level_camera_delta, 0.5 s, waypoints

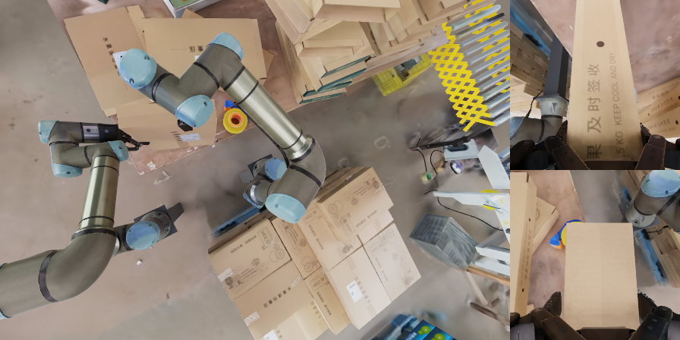R -68 754 251, 26 96 4, 16 -1 -99, 88. L -268 971 217, 85 50 15, -17 0 99, 74. Camera 1197, 21 97 7, 98 -21 0

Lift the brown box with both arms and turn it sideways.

R500502500500500500446 L500500500500500500459
